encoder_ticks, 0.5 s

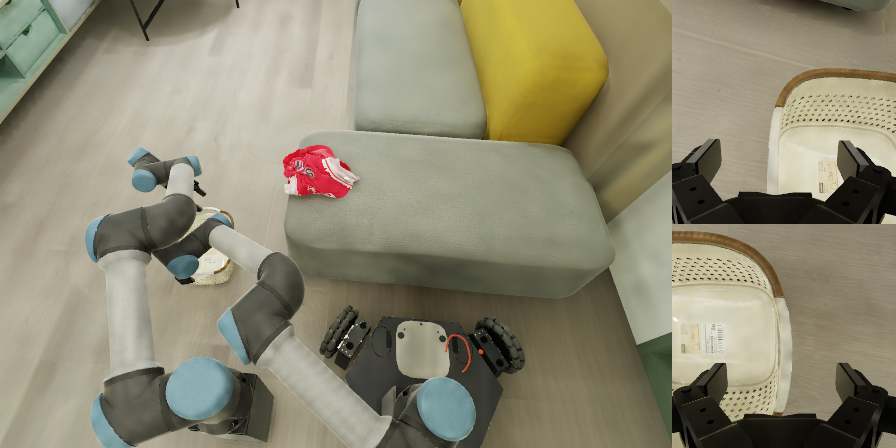R joints -126 -6 30 -112 -99 135, 439 512 205, 10 -11 -99, -98 -16 -8, 80. L joints -157 -5 32 -96 -122 106, 735 557 206, -7 -61 -79, -97 -15 20, 85. Camera -110 -14 1433, 54 2 -84, 7 -100 3
609,1983,2384,772,926,3583,80,260,1986,2408,959,654,3254,85

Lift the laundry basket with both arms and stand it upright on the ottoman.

609,2040,2334,769,927,3583,11,259,2037,2371,945,656,3251,22
